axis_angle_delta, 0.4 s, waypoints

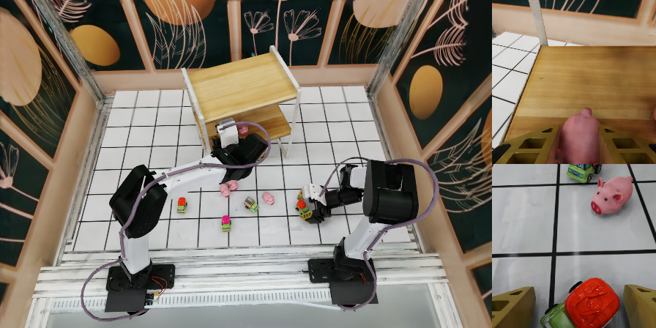R 204 -208 23, 2 82 -57, 100 -2 0, 61. L 392 50 181, 88 33 -35, 34 -94 -2, 23. Camera -178 -9 967, 51 -2 -86, -3 -100 0

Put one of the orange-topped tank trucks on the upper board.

right position: 0.0 0.0 -0.5; rotation: -0.11 -0.17 -0.98 1.2; gripper: 5.4
left position: 2.5 -0.1 -0.1; rotation: -0.64 -0.33 -0.70 1.9; gripper: 1.7
